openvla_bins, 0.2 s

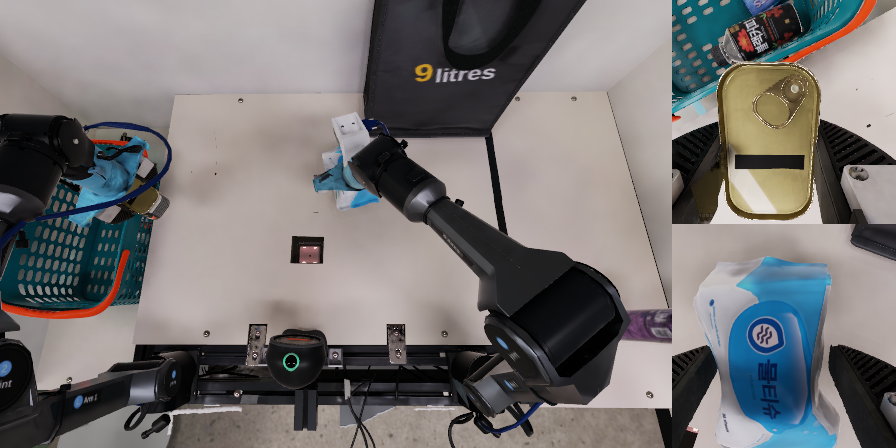R 30 -98 665, -11 -8 99, 95 -30 9, 85. L -374 -53 604, -15 18 97, 48 -84 23, 53. Camera 827, -1 -29 -96

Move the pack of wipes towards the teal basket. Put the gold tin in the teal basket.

112 131 127 128 128 128 199 105 129 126 130 123 113 112
